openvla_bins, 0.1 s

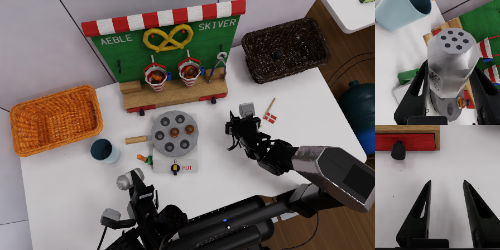R 176 -40 838, -15 -69 71, 98 -17 5, 34. L -152 151 658, -46 -70 54, 34 -70 -62, 41. Camera 845, 0 -27 -96

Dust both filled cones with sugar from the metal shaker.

128 128 128 128 128 128 90 121 128 133 116 108 133 0
